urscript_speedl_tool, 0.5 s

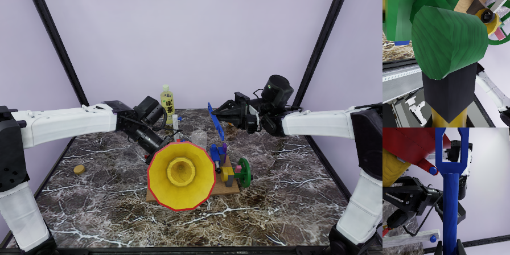R 67 346 455, -94 -4 -33, -3 -98 21, 13. L -40 474 371, 73 58 -36, 66 -49 57, 29. Camera 653, -1 65 76, 100 1 0

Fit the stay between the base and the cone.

speedl(in_tool([-0.029, -0.040, 0.074, 0.00, -0.01, 0.01]), a=5) # right
rq_move(254) # right
speedl(in_tool([0.000, 0.000, 0.000, 0.00, 0.00, 0.00]), a=5) # left
rq_move(213) # left
